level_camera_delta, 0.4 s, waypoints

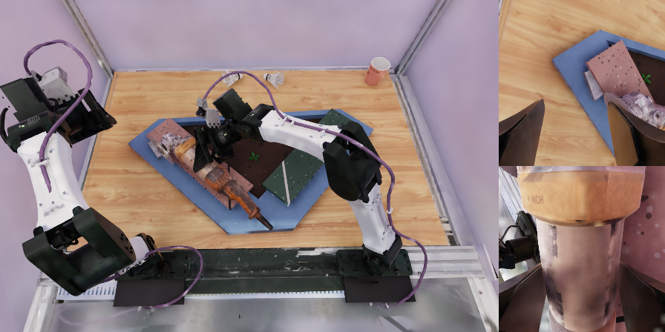R -130 724 384, -77 62 -14, 47 71 52, 65. L -386 600 439, -2 63 77, 92 -28 25, 62. Camera 838, 0 89 46, 100 0 0

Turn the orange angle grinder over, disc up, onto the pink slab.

R502527491497497501460 L500500500500500500499
